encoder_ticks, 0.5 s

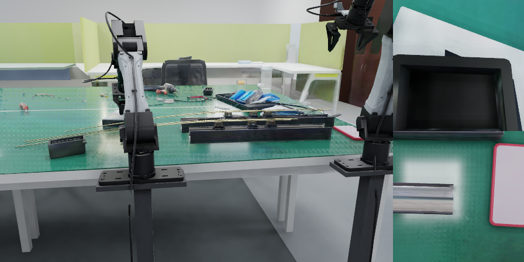R joints -12 76 98 -84 -5 -11, 270 -351 319, 48 -1 -88, 0 -100 1, 98. L joints 7 135 113 -31 0 0, 598 382 87, 60 7 -80, 12 -99 0, 54. Camera -760 284 344, 95 -14 -27, -14 -99 0
1912,2912,3166,1089,1991,1928,98,2126,3582,3333,1695,2048,2047,54

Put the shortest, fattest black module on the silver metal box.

1912,2912,3166,1089,1991,1928,98,2127,3583,3318,1697,2048,2047,13
